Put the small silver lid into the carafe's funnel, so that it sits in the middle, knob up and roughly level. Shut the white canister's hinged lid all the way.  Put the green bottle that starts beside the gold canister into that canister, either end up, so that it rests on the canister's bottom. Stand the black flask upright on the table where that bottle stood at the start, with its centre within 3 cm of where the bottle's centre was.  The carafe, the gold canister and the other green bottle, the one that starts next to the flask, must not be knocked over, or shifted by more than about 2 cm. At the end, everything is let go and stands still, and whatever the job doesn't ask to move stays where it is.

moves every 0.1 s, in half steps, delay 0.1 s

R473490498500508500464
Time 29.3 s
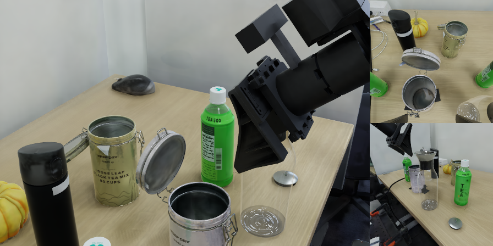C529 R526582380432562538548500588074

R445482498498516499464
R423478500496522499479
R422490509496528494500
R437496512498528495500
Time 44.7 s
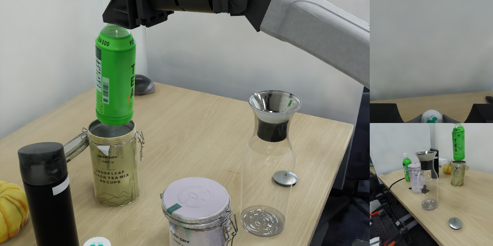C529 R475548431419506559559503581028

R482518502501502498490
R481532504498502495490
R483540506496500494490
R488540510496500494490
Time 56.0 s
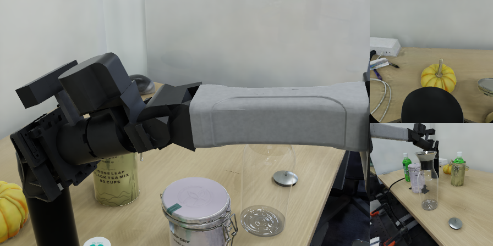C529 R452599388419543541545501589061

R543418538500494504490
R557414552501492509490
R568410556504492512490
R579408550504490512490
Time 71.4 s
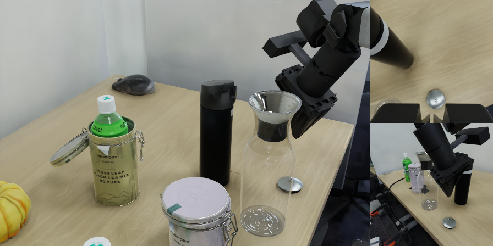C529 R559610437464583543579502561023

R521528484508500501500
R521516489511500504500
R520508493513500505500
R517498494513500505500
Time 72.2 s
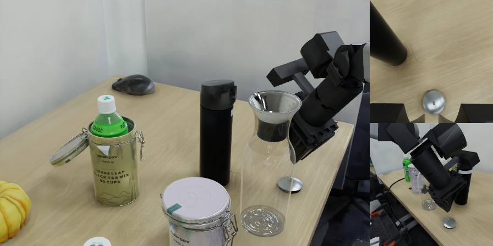C529 R561622435464581546580501560020

R510494502509500504500
R510494502507500505500
R510492502507500505500
R508486501507500505500
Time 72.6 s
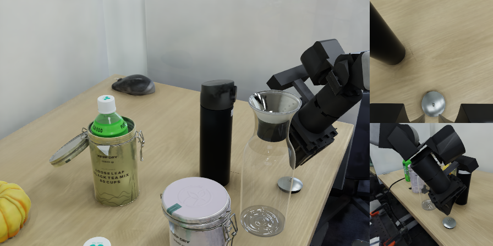C529 R561625436464581547580501560020

R507484498507498505500
R507482498507498505500
R506480500507498505500
R506478500507498505500
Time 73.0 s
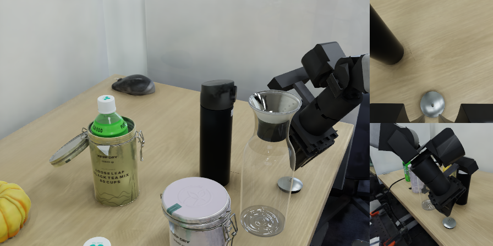C529 R561626435464581547580501560020

R504476500507498505500
R503480499507498503500
R500488500
hold
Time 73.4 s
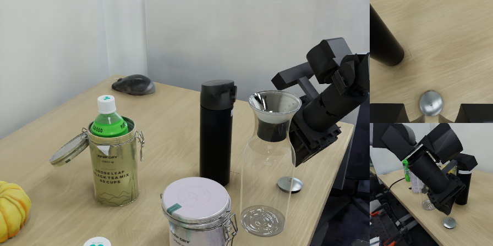C529 R562622436463578550580500560020

hold
hold
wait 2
R496520505
R490536509
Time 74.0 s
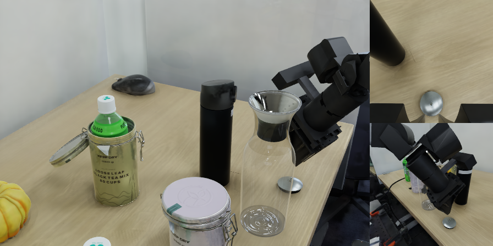C529 R561623436462578550580500561020

R492542505
R493550502493500497500
R493554502491500496500
R493552502491502496500
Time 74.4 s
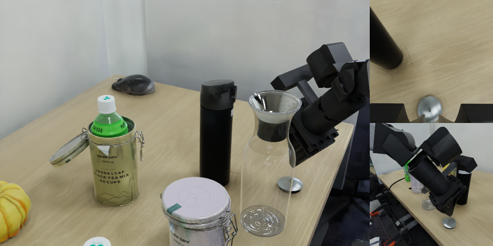C529 R561626438462576552580499561020

R494548500493502497500
R494542500493502497500
R494538498493500497500
R494538498493500497500
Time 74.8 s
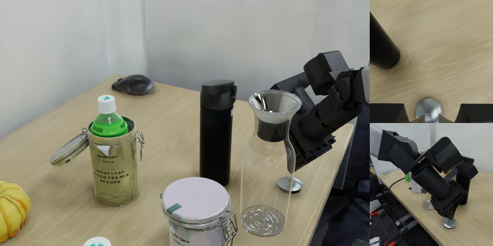C529 R561630439462577552580499561020

R494540498493502497500
R494540498493502497500
R495538496493502497500
R496532494493500497500
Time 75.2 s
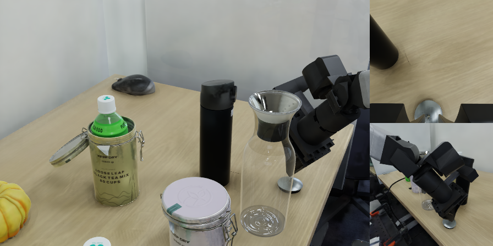C529 R560632439462577552580499561020

R496528494493500497500
R495524496493500497500
R495524496493502497500
R495524496493502497500
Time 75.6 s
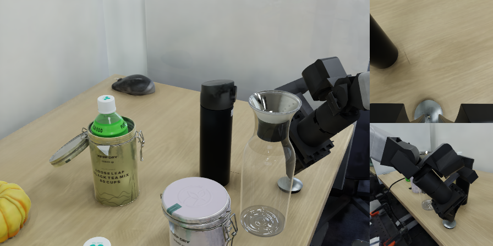C529 R560633439462577551580499561020

R495518496
R496508499
R497502501500502500480
R499500502500502500480
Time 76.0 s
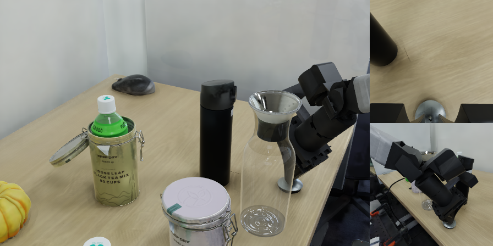C529 R560635438462578549579500561006

R500500500500500500494
hold
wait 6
R501472498
R500444496
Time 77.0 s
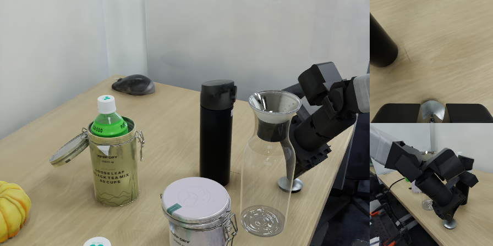C529 R560635438462579548579501561003

R498400495504498501497
R492358503515496506497
R488324508522494510497
R489354513526496510497
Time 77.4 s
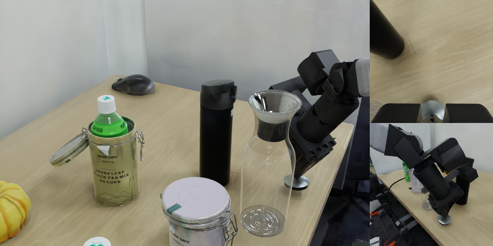C529 R561624433464584542579503561003

R488356508525494512497
R493360491516492508497
R492342486516490508497
R484326492523488513497
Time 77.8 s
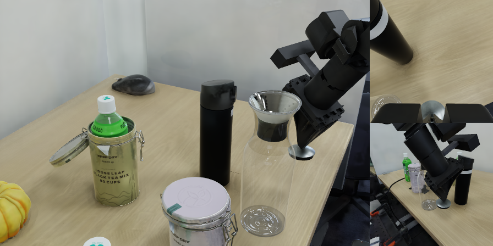C529 R561606432463582544579502562003

R483326487523488513497
R482348480521488512497
R481368482517488511497
R481406482512488509497
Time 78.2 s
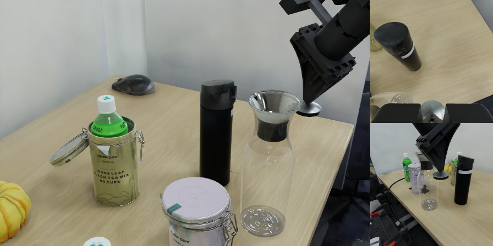C529 R560582429459577548576501564003

R481430488510490506497
R482448487507492505497
R480450484507492505497
R478450479509492505497
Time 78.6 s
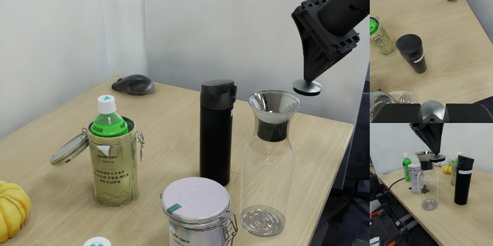C529 R557574426456576548574501567003

R474448473509494505497
R469458464507494505497
R466466461507496505497
R465480457
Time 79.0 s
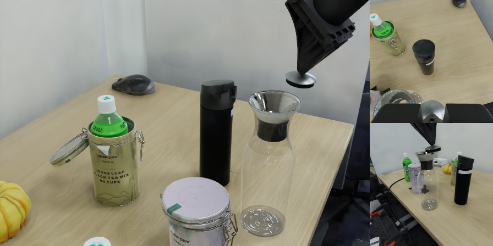C529 R551570421452575546570501571003

R470482454505500504497
R486482463505502504497
R493478467507504505497
R496478471509506505497
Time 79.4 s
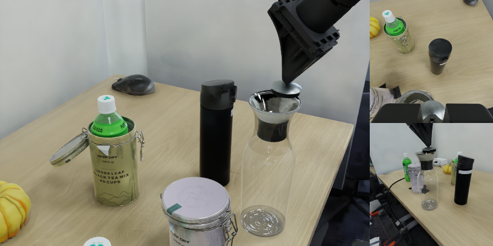C529 R546571415452576544569501573003

R493480469509504505497
R496482473507504505497
R500482477507504505497
R500480478507504505497
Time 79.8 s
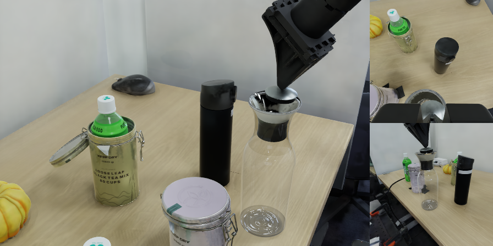C529 R543572412452576544569501573003

R502478479507504505497
R499478480509502505497
R503478482509502505497
R506478485509502505497
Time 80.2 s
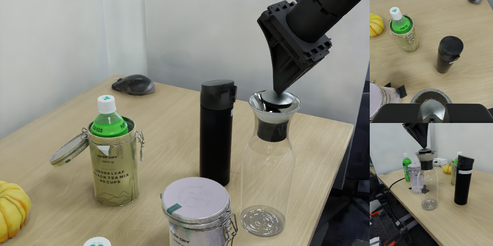C529 R541573409453577544568500573003

R508476490506504507497
R509476493506504507497
R509474493508502507497
R509474493509502505497
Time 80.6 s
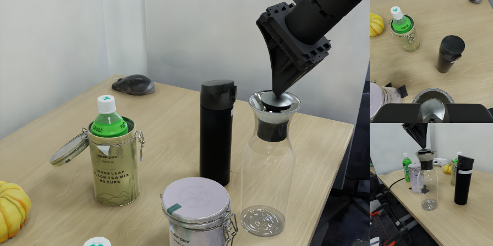C529 R541573409453577544569501573003

R509476493509502505497
R509478493507502505497
R504486495
hold
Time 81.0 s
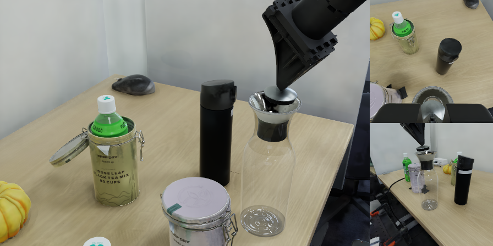C529 R542570408452574547570500572003

R497504501
R497504501
R497504501
hold
